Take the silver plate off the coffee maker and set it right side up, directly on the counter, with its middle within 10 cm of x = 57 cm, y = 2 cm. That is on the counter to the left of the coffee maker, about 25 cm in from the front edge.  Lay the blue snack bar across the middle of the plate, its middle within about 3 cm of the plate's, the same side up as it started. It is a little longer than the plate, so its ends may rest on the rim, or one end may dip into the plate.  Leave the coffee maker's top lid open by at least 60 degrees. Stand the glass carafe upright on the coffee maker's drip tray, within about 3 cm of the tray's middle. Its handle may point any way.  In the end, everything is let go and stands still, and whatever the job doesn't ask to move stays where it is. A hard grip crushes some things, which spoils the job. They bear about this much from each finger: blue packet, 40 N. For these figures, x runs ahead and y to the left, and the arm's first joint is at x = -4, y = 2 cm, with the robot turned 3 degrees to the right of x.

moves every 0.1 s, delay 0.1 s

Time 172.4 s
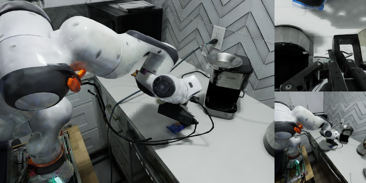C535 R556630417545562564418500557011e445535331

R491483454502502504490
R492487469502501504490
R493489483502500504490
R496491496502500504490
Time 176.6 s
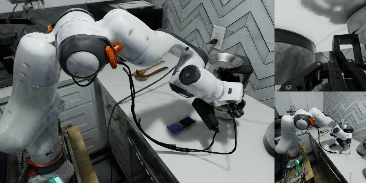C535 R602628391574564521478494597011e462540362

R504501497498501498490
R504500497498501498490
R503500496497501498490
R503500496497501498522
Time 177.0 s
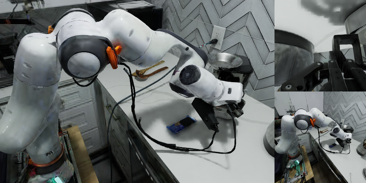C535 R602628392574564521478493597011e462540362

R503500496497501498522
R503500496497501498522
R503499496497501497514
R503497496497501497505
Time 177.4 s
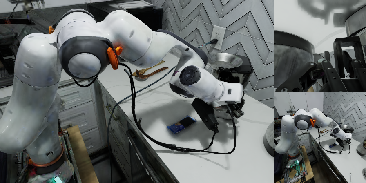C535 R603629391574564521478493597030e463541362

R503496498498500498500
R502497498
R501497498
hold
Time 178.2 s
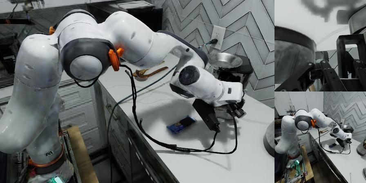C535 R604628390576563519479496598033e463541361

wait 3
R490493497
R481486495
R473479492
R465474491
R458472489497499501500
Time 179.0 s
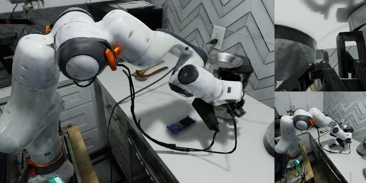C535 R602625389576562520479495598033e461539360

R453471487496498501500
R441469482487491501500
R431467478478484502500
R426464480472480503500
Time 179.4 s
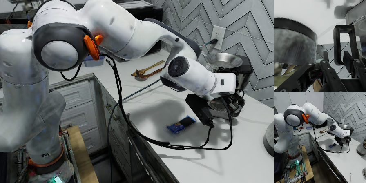C535 R593616386576562519474501597033e449532359

R422462485468478503500
R424458499466477503500
R427455509465478503500
R433452517465478503500
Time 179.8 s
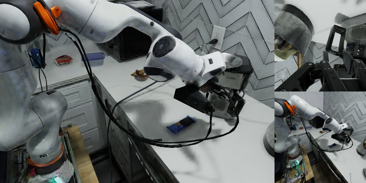C535 R577602384572566518453528583033e427524369

R438451521465479503500
R447453525465480502505
R455455527465480502505
R468460532465480501505
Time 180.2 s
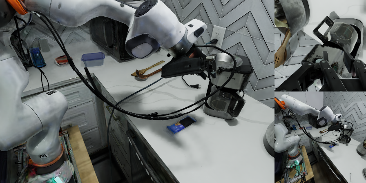C535 R562585395569571513435553555036e405524383

R480462537466480501500
R493467538470482502500
R502472537474483502500
R506480527481488502500
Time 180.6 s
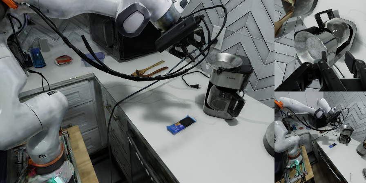C535 R556573408568573503428567520039e396528392

R508487518486492502500
R506494507492496503500
R505499501496498503500
R503501498498499503500
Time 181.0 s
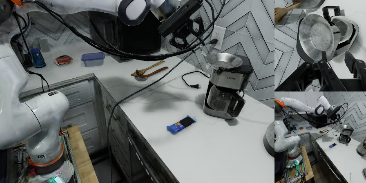C535 R557568415569573499427569503039e397529394

R503503498
R502504499
R502504499
R502503500
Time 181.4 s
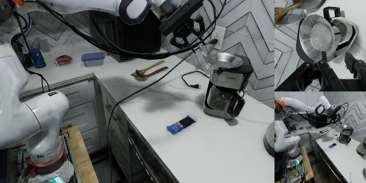C535 R557568415568573498427568501039e397529394

R502501500
hold
hold
hold
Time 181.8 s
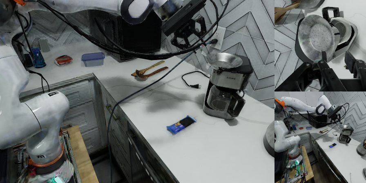C535 R558569414567575498425567501039e399529394

hold
hold
hold
hold
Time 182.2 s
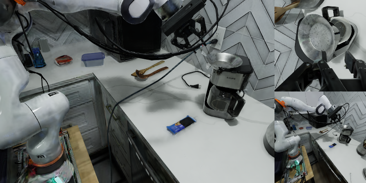C535 R558569415567575499425567501039e399529393

hold
R508513499
R516526499
R523532499500501499494
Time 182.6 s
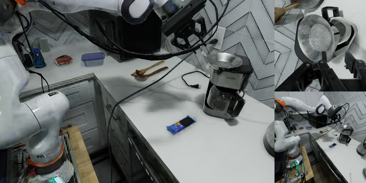C535 R558570415566575498425566502039e400529394

R526534499501500499494
R526530498502499499492
R524526499
R520520500502499498493
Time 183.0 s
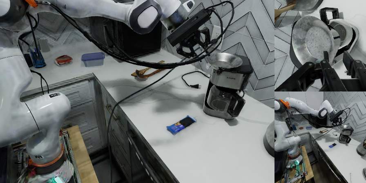C535 R564579414566575496425566502031e406528394

R516515502502499498495
R511509503
R507504504
R505501503501498499475
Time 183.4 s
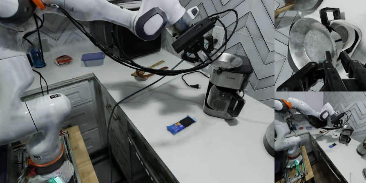C535 R568583413566575496425566503025e411528393

R504500503501498499475
R503501502501498499477
R503502502501499499487
R502503502501499500494
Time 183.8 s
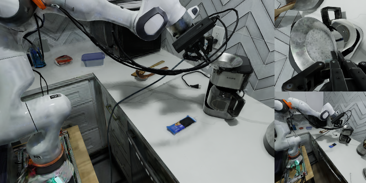C535 R569583414567574497426567502006e412528393

R501503501501499500494
R500503501500499500495
R500503501
R499503500
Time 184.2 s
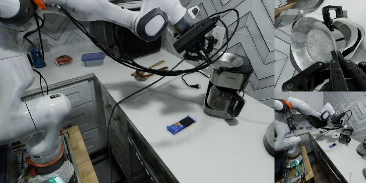C535 R570583414567574498426567503006e412527392

R499503500
R498503500
R498503500
R498503500
R498503500
R498503500
R499503500
R499503500
R498503499
R498503499
R490490503
R481477506
R457472515500499501495
R436468521500498500495
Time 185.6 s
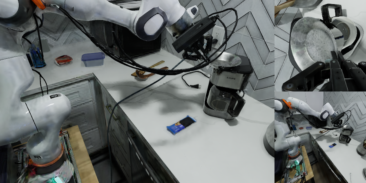C535 R567582416566575499425566501006e410527392

R428477523
R427486520499499496495
R439511511499499496495
R451532503499499496495
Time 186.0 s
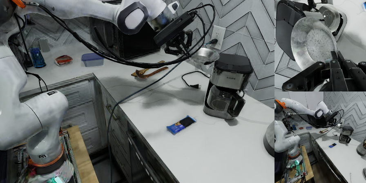C535 R549582426564577503423564498006e395529393

R464551498500499495495
R474561496500499495495
R479567498501498495495
R482568501501498495495
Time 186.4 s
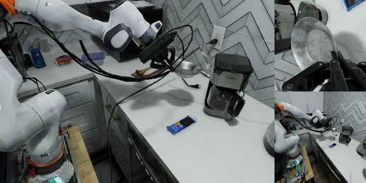C535 R536602427564577503423564494006e386532394

R483568505503497496495
R485569507504498496495
R491564505505499497495
R496559504505500497495
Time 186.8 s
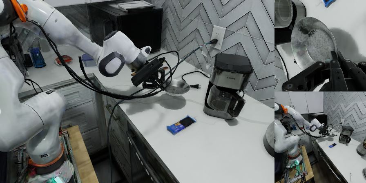C535 R528627429565576505425565488006e390531395

R504546502505502498495
R509537501505502498495
R512522500505503498495
R513511499504503498495
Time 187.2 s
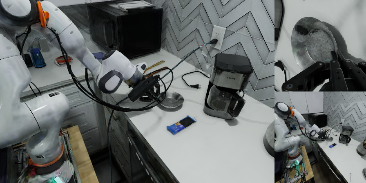C535 R525645430565575506425566488006e401532400

R510504498504503499495
R507502498503503500495
R506501497502502501514
R505501497502502502512
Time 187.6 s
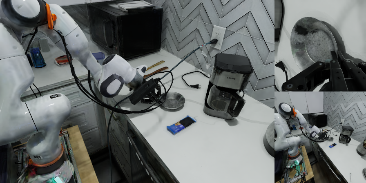C535 R526646430567573507427568489006e405533402

R505501497502502502512
R506499496502503502500
R506498496502503501500
R505498498
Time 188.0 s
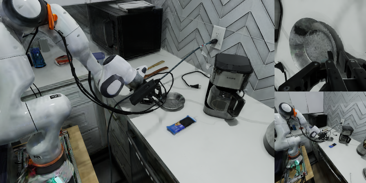C535 R526647430567574507426567490018e406532402

R504497500
R502498501
R501498501
hold
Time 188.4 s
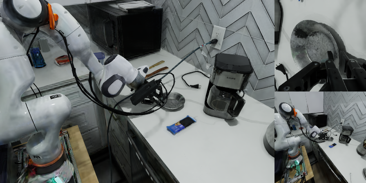C535 R527647430566574508426567492018e407532401

hold
hold
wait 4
R490489498500500500511
R481478495500501501511
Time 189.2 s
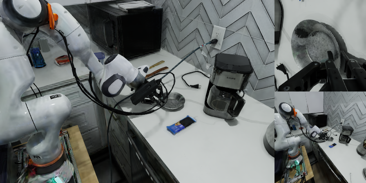C535 R528646430566575508426567493019e406532401

R481472483502509506518
R485470472505517511509
R496469462506525515515
R504467457508530517507
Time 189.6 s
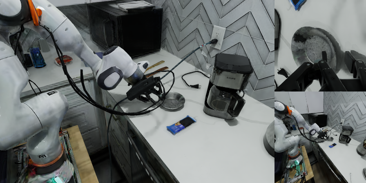C535 R523641425558581504419558502038e397530396

R515470459509533517514
R522474463510534517507
R531484466511534518514
R539491468511535519507
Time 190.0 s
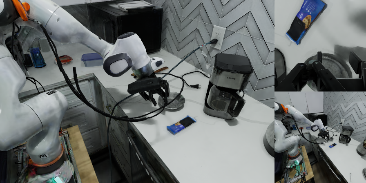C535 R525634411540592494415539534053e394531396

R545496470511534520514
R548500474513534521507
R547501481513531520513
R545498486514529518509
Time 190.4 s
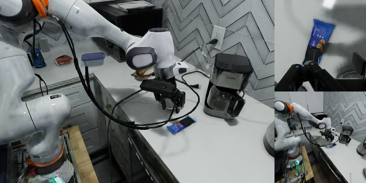C535 R535634397517598490427519565066e411530397

R536495495512522513508
R527492501510516509500
R516494507506509505500
R507498513503505502500
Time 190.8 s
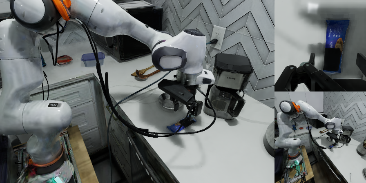C535 R545633391502600498442503581075e430530391

R502502516502502501500
R500504515
R500504512
R500504509
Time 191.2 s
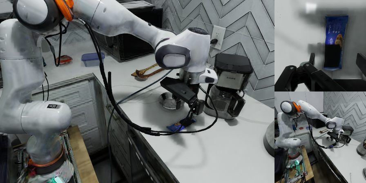C535 R546633392501600498443502582075e432530390

R501503507
R501502504
R501501502
hold
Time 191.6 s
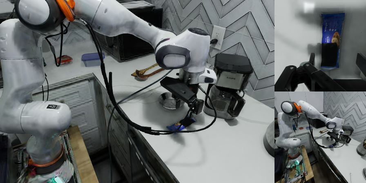C535 R546634394500600500444500583075e432530390

hold
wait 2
R500516500
R500532500
R500541499499501500495
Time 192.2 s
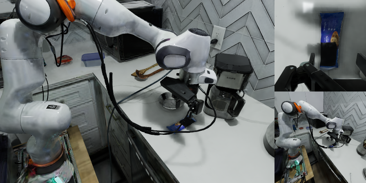C535 R546635395499600501444499583075e433531391

R502545496498500499495
R502540494498499498493
R503533494498498498500
R503524494499498498495
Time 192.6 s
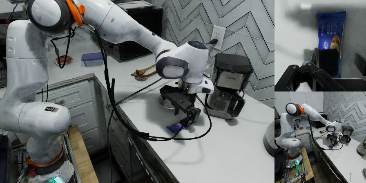C535 R545646396498600501446498584069e436534395

R503517495499498497500
R503511495500498497494
R502508495500497497500
R501506496500497498492
